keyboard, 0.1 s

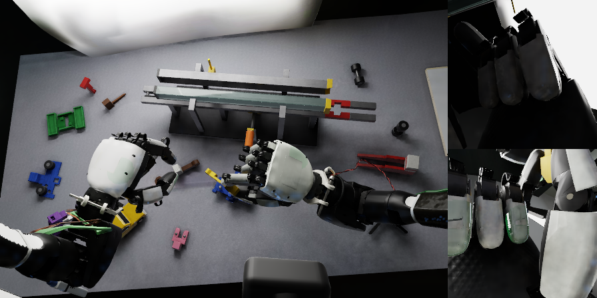R -63 694 137, -83 19 -53, 41 84 -35, 13, tips 49 91 66, 50 54 71, 23 76 8, 36 74 -7, 49 74 -22. L -166 668 169, 87 46 15, -1 -30 95, 13, tips 27 -98 62, 26 -59 64, 13 -81 3, 28 -79 -10, 44 -78 -23. Camera 852, -10 95 29, 99 11 0

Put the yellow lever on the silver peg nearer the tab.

R> d2 f4 s2 i3 q2 l1 x13 L> z6
